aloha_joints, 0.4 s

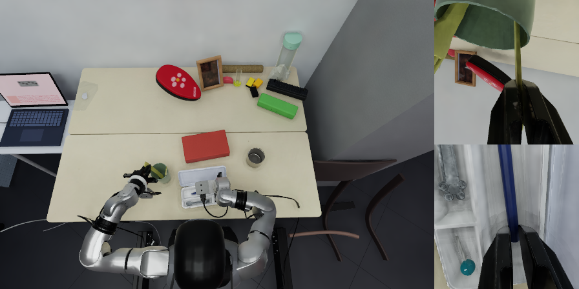R joints -61 -32 64 -16 -12 72 70, 255 -33 22, 7 18 -98, 99 12 10, 8. L joints -13 83 1 -23 68 -34 -29, 318 225 146, 79 -14 -59, 1 98 -21, 3. Camera 73 -30 1009, 36 -1 -93, 1 -100 1
[-0.231, 1.455, 0.023, -0.397, 1.190, -0.593, -0.514, 0.04, -1.065, -0.563, 1.115, -0.281, -0.215, 1.252, 1.226, 0.09]

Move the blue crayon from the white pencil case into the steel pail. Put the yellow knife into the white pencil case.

[-0.245, 1.467, 0.032, -0.385, 1.184, -0.616, -0.494, 0.00, -1.078, -0.569, 1.116, -0.293, -0.210, 1.258, 1.240, 0.00]
